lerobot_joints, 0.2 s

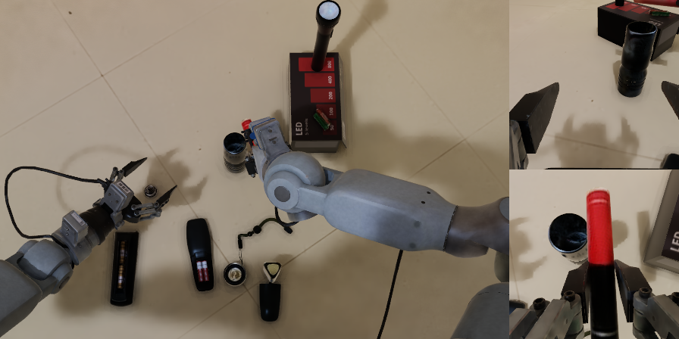R joints -18 53 -52 95 95 -27 50, 498 -80 181, 47 12 -87, 26 -97 0, 22. L joints 28 -41 62 -71 -55 -33 8, 480 123 161, 61 -72 -35, -76 -64 0, 84. Camera 97 -21 1460, 27 -3 -96, -12 -99 0
{"right_j1.pos": -18.0, "right_j2.pos": 52.8, "right_j3.pos": -51.9, "right_j4.pos": 95.3, "right_j5.pos": 94.9, "right_j6.pos": -26.7, "right_j7.pos": 50.3, "right_grip.pos": 22, "left_j1.pos": 28.3, "left_j2.pos": -41.0, "left_j3.pos": 62.1, "left_j4.pos": -70.6, "left_j5.pos": -54.8, "left_j6.pos": -32.7, "left_j7.pos": 8.2, "left_grip.pos": 83}

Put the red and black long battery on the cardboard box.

{"right_j1.pos": -17.2, "right_j2.pos": 52.5, "right_j3.pos": -50.2, "right_j4.pos": 92.2, "right_j5.pos": 95.9, "right_j6.pos": -25.7, "right_j7.pos": 49.4, "right_grip.pos": 0, "left_j1.pos": 28.3, "left_j2.pos": -41.0, "left_j3.pos": 62.1, "left_j4.pos": -70.6, "left_j5.pos": -54.8, "left_j6.pos": -32.7, "left_j7.pos": 8.2, "left_grip.pos": 84}
